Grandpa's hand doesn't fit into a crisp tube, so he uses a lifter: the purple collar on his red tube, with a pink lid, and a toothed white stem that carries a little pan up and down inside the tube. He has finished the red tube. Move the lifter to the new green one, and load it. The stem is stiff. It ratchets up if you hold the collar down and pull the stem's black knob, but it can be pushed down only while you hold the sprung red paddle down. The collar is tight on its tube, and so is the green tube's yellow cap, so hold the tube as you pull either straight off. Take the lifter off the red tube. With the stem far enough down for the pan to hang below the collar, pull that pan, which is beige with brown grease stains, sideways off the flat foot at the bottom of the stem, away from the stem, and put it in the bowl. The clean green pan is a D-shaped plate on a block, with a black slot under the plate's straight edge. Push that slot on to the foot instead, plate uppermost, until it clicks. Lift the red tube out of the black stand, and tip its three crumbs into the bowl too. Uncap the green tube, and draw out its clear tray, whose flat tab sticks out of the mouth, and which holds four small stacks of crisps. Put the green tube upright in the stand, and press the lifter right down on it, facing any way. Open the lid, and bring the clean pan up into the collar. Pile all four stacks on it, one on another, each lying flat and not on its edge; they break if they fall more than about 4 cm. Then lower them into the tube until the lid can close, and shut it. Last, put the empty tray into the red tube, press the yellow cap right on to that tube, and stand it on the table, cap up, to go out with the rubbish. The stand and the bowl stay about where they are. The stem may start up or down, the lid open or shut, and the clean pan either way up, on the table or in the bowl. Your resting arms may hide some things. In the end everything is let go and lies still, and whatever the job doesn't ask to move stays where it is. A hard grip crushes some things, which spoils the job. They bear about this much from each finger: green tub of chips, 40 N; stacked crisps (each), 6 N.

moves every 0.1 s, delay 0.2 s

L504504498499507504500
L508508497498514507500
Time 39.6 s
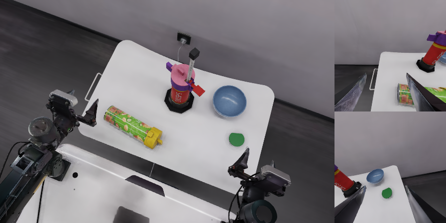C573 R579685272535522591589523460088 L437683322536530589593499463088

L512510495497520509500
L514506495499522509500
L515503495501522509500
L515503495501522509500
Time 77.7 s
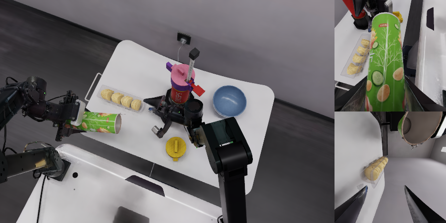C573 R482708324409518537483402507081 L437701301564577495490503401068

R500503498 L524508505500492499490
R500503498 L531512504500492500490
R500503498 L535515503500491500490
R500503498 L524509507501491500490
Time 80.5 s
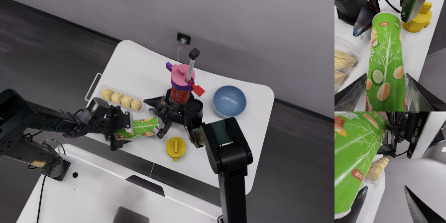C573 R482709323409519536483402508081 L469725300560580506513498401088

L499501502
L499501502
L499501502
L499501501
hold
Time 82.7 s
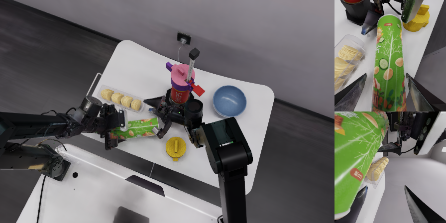C573 R482709323409519536483402508081 L464721301559580509515500401088

L496487499
L498489499
L499490499
L499490500
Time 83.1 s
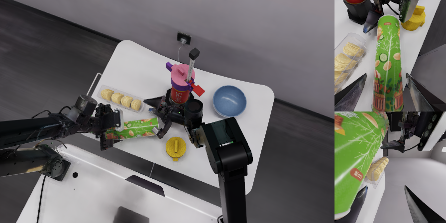C573 R482709323409519536483402508081 L461718300558581508515499401088

L499490500
L499490500
L501492500
L503494500
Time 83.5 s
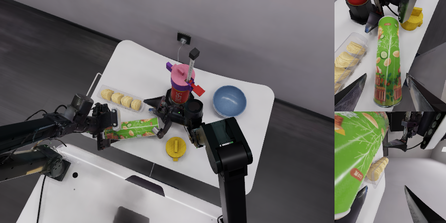C573 R482709323409519536483402508081 L459716299558581508515499401088

L504495501
L504495502
L504495502
L504495501
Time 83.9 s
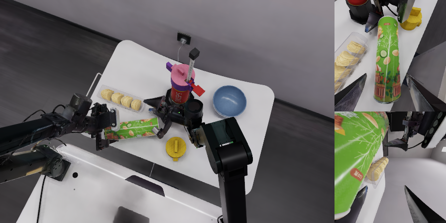C573 R482709323409519536483402508081 L458715299558581507514499401088

L505495501
L505495501
L504495502
L504495502
L504495501
L505495501
L505495501
L504495502
R517489491495505495493 L504495502
R534477483491511491493 L505495501
R538473483492512490500 L505495501
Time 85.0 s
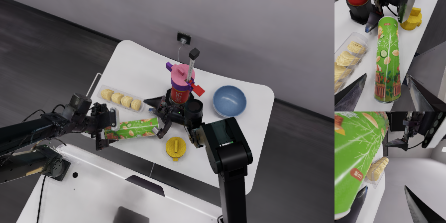C573 R482709322409520537482402510080 L458715299558581507514499401088

R536482485492511491500 L504495502
R530492484491509492500 L504496502
R530493483491509493500 L504496502
R532493482491510492500 L505495501
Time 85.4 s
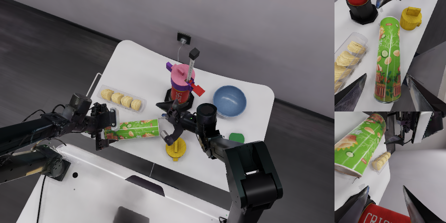C573 R496701316418535546474406524075 L458715299558581507514499401088

R529495484492509493500 L505495502
R529498483491509493500 L504495502
R532500480490510493500 L504495502
R528500483491508494500 L505495501
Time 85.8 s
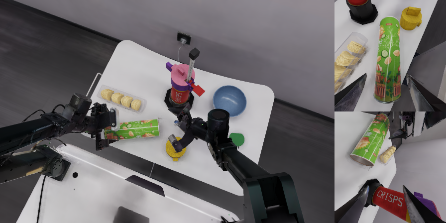C573 R507699310428547551470412538075 L458715299558581507514499401088

R528502483490508494493 L505495501
R531503481489510493493 L505495502
R525503483491508494500 L504495502
R527504484490509494500 L504495502
